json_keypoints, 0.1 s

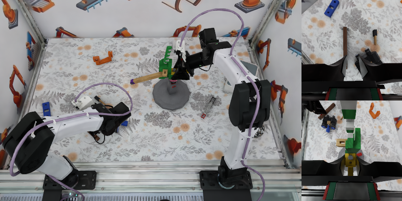R 405 -108 166, 7 85 -52, 100 -8 0, 34. L 227 232 61, 53 58 -62, 75 -66 2, 40. Camera -177 -3 948, 50 -1 -87, 0 -100 1
{"right": {"points": [396.3, -210.4, 228.1, 378.0, -105.8, 165.9, 432.2, -110.3, 166.1]}, "left": {"points": [162.7, 163.0, 135.2, 249.1, 212.3, 61.7, 204.3, 252.2, 60.2]}}

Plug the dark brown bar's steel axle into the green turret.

{"right": {"points": [396.3, -210.6, 228.3, 395.1, -107.5, 166.1, 415.0, -109.2, 166.2]}, "left": {"points": [159.8, 173.6, 127.5, 251.3, 228.2, 64.6, 206.5, 269.0, 64.1]}}
